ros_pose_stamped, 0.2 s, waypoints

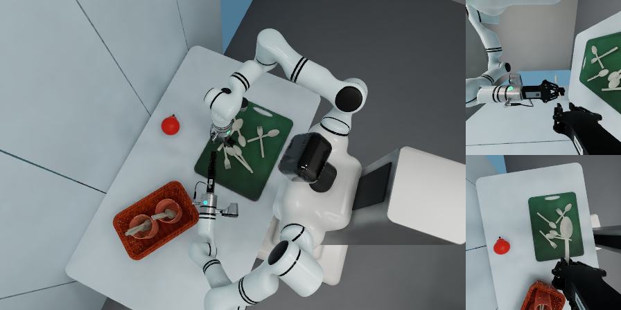R 308 -75 261, 0 0 -100, -98 20 0, 9. L 322 -13 265, 32 -95 0, 0 0 -100, 28. Camera 138 242 1312, 11 -26 -96, -92 -39 0
right_pose: {position: {x: 0.3081, y: -0.0746, z: 0.2612}, orientation: {x: -0.632, y: 0.775, z: -0.001, w: 0.001}}
right_gripper: {position: 0.0086}
left_pose: {position: {x: 0.3220, y: -0.0132, z: 0.2655}, orientation: {x: -0.114, y: 0.697, z: -0.699, w: 0.116}}
left_gripper: {position: 0.0281}

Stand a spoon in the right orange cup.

right_pose: {position: {x: 0.3085, y: -0.0746, z: 0.2608}, orientation: {x: -0.632, y: 0.775, z: -0.001, w: 0.002}}
right_gripper: {position: 0.0000}
left_pose: {position: {x: 0.3186, y: -0.0264, z: 0.2657}, orientation: {x: -0.115, y: 0.696, z: -0.699, w: 0.116}}
left_gripper: {position: 0.0280}
